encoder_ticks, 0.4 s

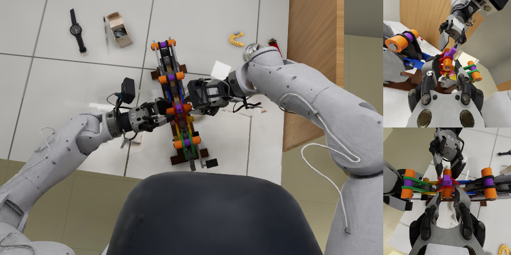R joints 22 -83 -60 -67 -24 -47 -38, 415 46 208, -30 77 -57, 93 36 0, 31. L joints 69 -42 -46 -89 23 -47 4, 394 101 203, 35 -94 2, -81 -30 50, 32. Camera 177 14 1030, 21 2 -98, 11 -99 0
2297,1108,1370,1283,1775,1509,1614,31,2832,1567,1521,1039,2315,1513,2090,32

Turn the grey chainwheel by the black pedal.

2297,1115,1369,1286,1764,1506,1606,32,2837,1577,1518,1039,2315,1505,2097,34
